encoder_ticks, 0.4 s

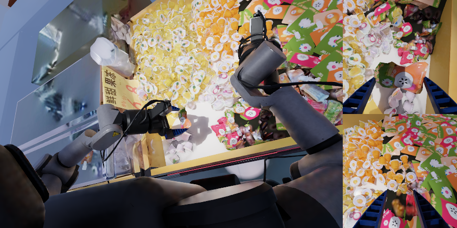R joints -13 -34 10 -99 175 -58 134, 496 -364 213, 70 -22 -68, -33 -94 -4, 51. L joints -47 49 -60 -112 -114 -54 -77, 312 -6 231, 6 -56 -83, -98 -19 6, 90. Camera 75 -272 853, 37 41 -84, -17 -86 -49
1903,1664,2159,917,4036,1385,3573,51,1508,2606,1367,777,751,1429,1177,90

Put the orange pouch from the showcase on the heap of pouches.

1903,1664,2159,917,4036,1385,3573,52,1607,2392,1324,957,548,1556,1177,82
